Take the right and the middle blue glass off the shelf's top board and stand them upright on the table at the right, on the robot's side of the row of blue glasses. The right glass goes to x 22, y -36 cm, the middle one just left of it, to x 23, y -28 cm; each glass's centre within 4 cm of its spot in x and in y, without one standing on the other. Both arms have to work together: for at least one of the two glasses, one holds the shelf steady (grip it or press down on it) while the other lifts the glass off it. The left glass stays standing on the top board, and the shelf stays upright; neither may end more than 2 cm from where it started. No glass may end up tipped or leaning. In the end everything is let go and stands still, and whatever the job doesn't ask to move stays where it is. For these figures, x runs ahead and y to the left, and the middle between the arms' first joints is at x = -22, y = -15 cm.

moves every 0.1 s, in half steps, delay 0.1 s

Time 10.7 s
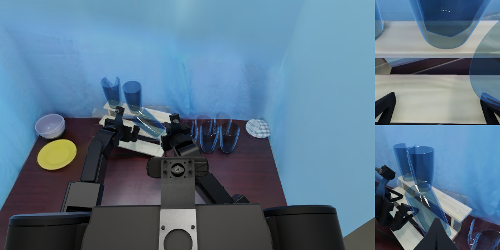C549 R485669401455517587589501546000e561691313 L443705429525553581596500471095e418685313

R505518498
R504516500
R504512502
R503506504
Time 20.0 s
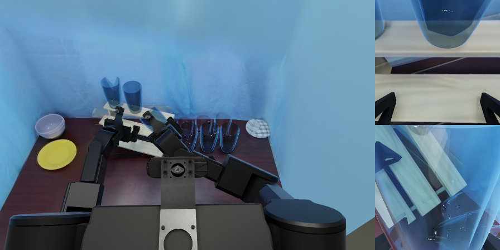C549 R483682404482558579574456550063e565670344 L443705429525553581596500471095e418685313

R543510439519506524490
R548518446519510524490
R556526460516518520490 L501488498
R562530470513522518490 L499474497
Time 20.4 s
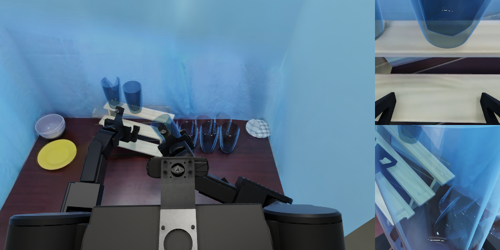C549 R492682394478541589585463538063e574678331 L443705429524553581596500471095e418685313

R564532483511524517490 L498458495
R573528492514528517490 L497440496
R575530496512528516490 L501434498513496498500
R575542496510530515490 L503436499518492496500
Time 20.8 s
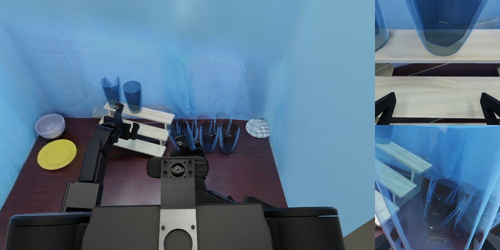C549 R504685391488527595594473520063e577685318 L443699428524554581596500472095e419685312

R578548495508530514490e500530429 L509450496518492496500
R576556491507530513490e496528429 L519460494517494493500
R576552491507530515490 L523464496517494493500
R567550491507528515490 L517462498519492494500
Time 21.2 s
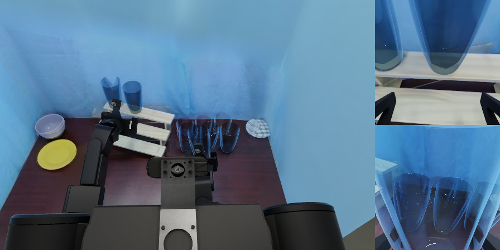C549 R520690391504516599599484498063e579689307 L444690428520543588597501477095e421687310

R572542494510528515490 L515462497517492493500
R572544494507528515490 L518464496516492495500
R549538493502520508490 L514474496511494497500
R548542496501514503490 L514480496509496496500
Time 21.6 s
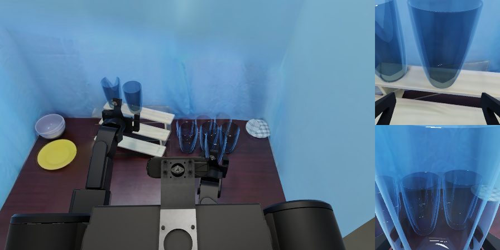C549 R533695391520508598598497480063e578691299 L446683428516533593599501483095e425689309

R551542498503512504490 L508480498510496499500
R562540500502516501490 L509482496508496498500
R549538497498512499490 L508486498506498497500
R536536497496508498490 L508490498505498498500
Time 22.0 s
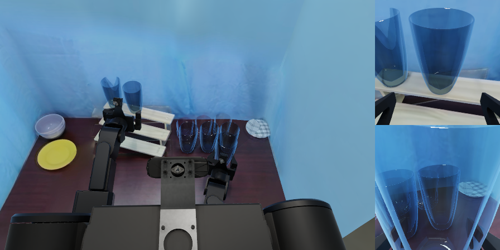C549 R542699392528504596596501472063e578692295 L447680427513527595599501486095e427689308

R531534497496506498490e496504475 L505492498
R530532496496506498490e496504477 L508492498
R528530495496506498490 L508492498504500497500
R517528493 L505492498
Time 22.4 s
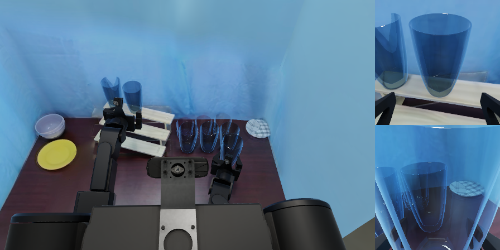C549 R547701393530503595595501470063e578692293 L447679427512526596599501487095e428690308

R519526494496504498490 L506496497
R522526494496506498490 L506494497
R522526494496504498490 L506494497504498497500
R517526493 L503494499
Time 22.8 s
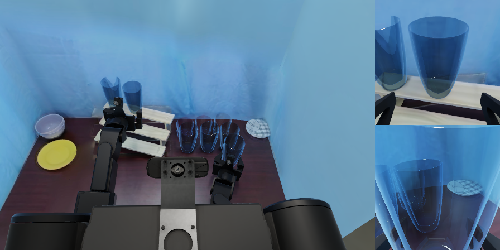C549 R549703394531503595595501469063e578692292 L447678427512524596599500487095e428690308

R514522492
R512522491
R512520491
R512520491
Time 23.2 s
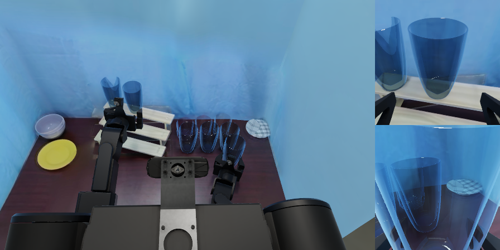C549 R550704394531503595595501469063e578692292 L448678427512524596599500488095e429690308

R510518490
R510520490
R508514493
R506506497
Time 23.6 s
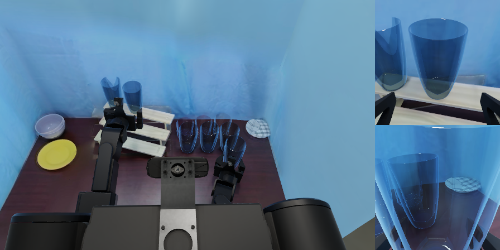C549 R551706393532504595595500468063e578693291 L448678427512524596599500488095e429690308

hold
hold
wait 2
R500506500 L506500526
R500512500 L510500553
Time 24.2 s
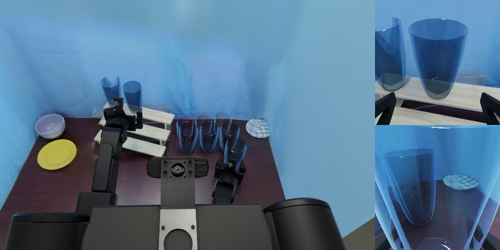C549 R552707393532505595595500468063e579693290 L448678427511523597599500488095e429690309

R500518500 L512502570
R498520499 L511494575
R496518500 L514502562
R494518499 L516508554
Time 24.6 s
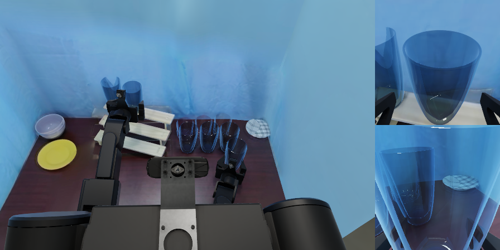C549 R553708393532503595595499468063e579693290 L448677439511522597599500489095e431686317

R492516498 L514508544
R494516499 L510502540499502502500
R494514499 L509500530
R494510499 L508500523
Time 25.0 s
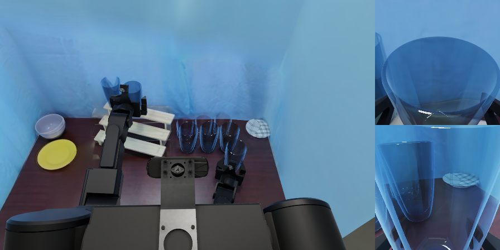C549 R553711393532504595595499468063e578693290 L449678446511523597599499489095e432683324

R492506498499502502538 L508498514499502502460
R492504498499502502538 L509496509499502502460
R489504499498500504533 L507494508501502503460
R491504500498500504513 L507494508501502503460
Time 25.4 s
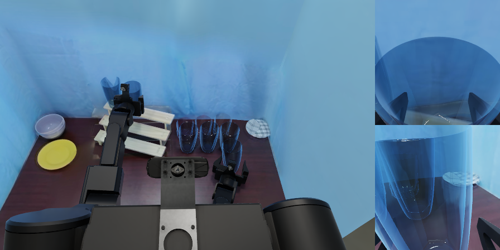C549 R552711393532504595595499468093e577693290 L450679447511523597599500489067e432682325

R493504501 L507494508499502502460
R494504499 L505494507500502500460
R496504498 L503492506
L501494503
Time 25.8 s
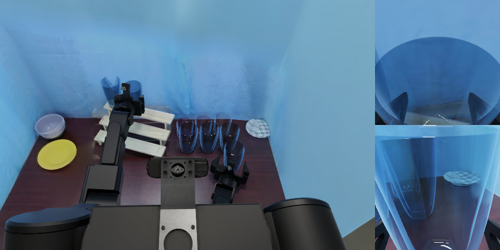C549 R552711393532504595595500468099e577693290 L450679448511523597599500488067e432682326

R491488479 L501488503
R484474459 L499482502
R473452444 L500476500
R468448442502494501500 L499470497
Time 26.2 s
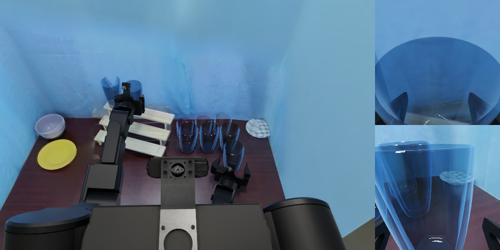C549 R551709389535506593594500465099e577693287 L450679448511525596599500488067e432682326

R473444449504494500500 L500464496
R482460467504494500500 L499464497507500499490
R489466474 L498462495507500499490
R500466475 L497464494
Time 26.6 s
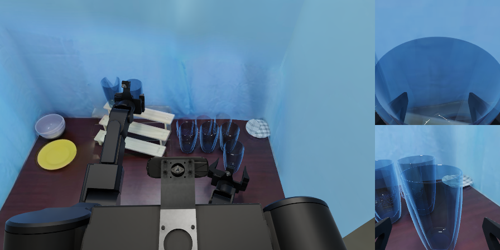C549 R548701381534505594594501466099e578693283 L451677447512526596599500488067e432682327

R500464475e512496482 L495462493
R496472477e508498482 L495468493
R500478479 L493474492
R500478484 L492478493
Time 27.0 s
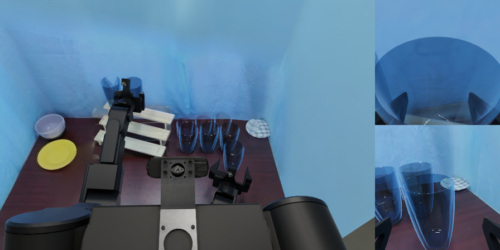C549 R548696377533506594594501467099e580693280 L451673447512525596599501487067e432682327

R501478487 L492480493
R497484485 L492484493
R495486484 L492482493
R497484485 L491482491
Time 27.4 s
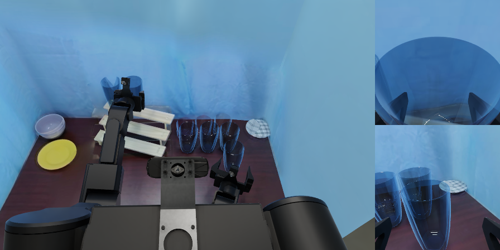C549 R549693376533505594594501467099e581692280 L452672446512525596599501487067e432682327

R497488489 L492484493
R495492493 L492488493
R495498493 L491490495
R497498494 L491490495
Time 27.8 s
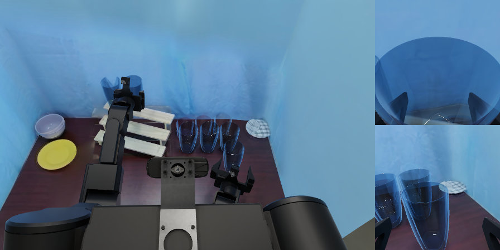C549 R549692375533505594594501467099e582692279 L452671446512525596599501487067e432682326

R497498494 L491490495
R497498494 L491490495
R497498494 L493492496
R497498496 L492496498
L494498499
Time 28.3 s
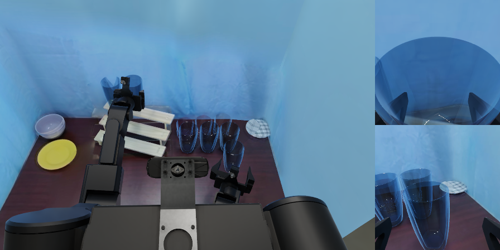C549 R548692374532505595595500468099e582692279 L452670445512524596599500487067e432682326

L494500499
L496498500
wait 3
R515496494500504500500 L513504475500504500490
R528492486500506500500 L530508450500508500490
R525494488 L529508456500508500490
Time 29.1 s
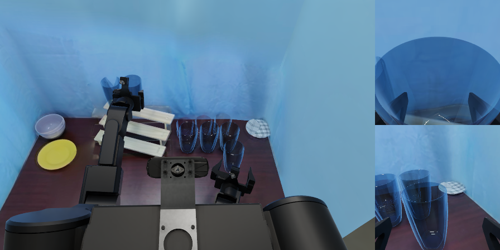C549 R549691373533504594594500467099e583692278 L452669443513523596599500487067e432683324

R524494490500506500500 L537512454499508502490
R529492493500508500500 L546506450502510501490
R534490491500508500500 L558498436504514500490
R526494494 L541502459500510500490
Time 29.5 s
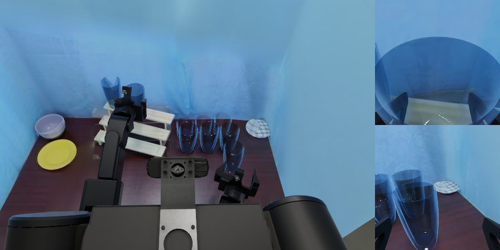C549 R553690370536505593593500464099e585691276 L456671433517523596598500482067e432687316

R523492495 L544506458500510500490
R527492492502506501500 L550504450501510498490
R535492490502508501500 L561504435501514498490
R523496495 L550508454499510497490
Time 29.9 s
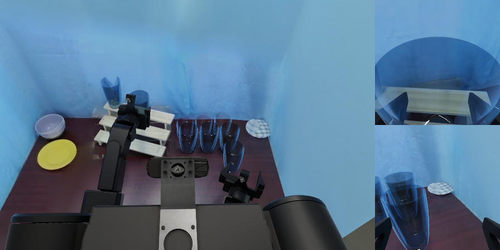C549 R557689368538504593593500462099e587690274 L462673424522523595597501477067e432691309

R523496495499506502500 L549508456501510498490
R529494493500506500500 L556502448501512498490
R533494490500506500500 L563502434501514498490
R524498493 L550508454501510498490
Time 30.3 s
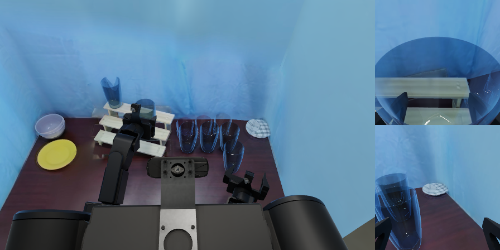C549 R561688367540504592592500460099e589689272 L468674414528524593596501471067e433693301

R513498501 L548508458501510498490
R508500502 L554508452501512498490
R508500502e492502493 L566506438501514498490
R508500502 L551512457498510499490
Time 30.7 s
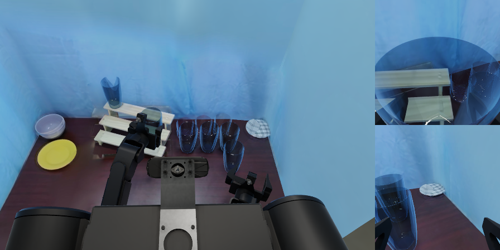C549 R562687366541504591591499459099e590688271 L475676405533523591594501465067e434695294

R508502502 L554512464499510497490
L561512463501512498490
L575518450499514497490e513506473
L557520463497510496490e506504481
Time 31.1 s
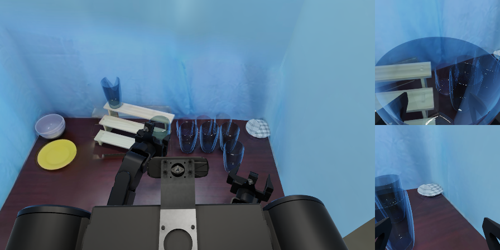C549 R563687366542504591591500458099e590688271 L483679397539523589591501460067e435696288

L557520472498510499490
L561522476500510500490
L578534470498514499490
L561532476495510497490
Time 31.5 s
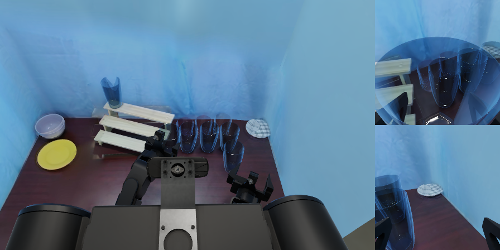C549 R563687366542504591591500458099e589688270 L492682392544522587589502454067e436697285

L563538484495510497490
L571538491498512499490e516500513
L587546491496514500490e521500520
L565530494496510500490
